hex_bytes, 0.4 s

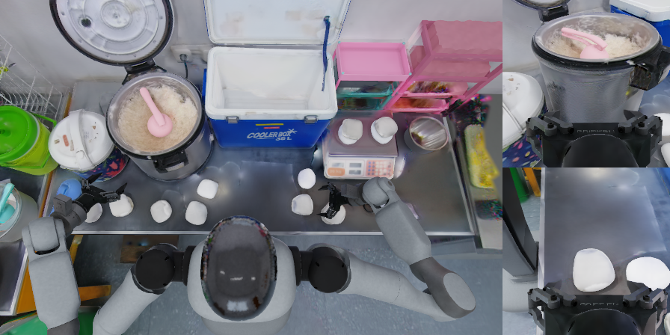R 294 1211 272, -51 86 7, 12 -1 99, 102. L -483 1023 318, 29 57 76, 93 2 -37, 102. Camera 1308, 1 94 33, 100 -1 0

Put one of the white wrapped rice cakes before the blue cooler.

8097F685F8117D37E1000800800800800800800000
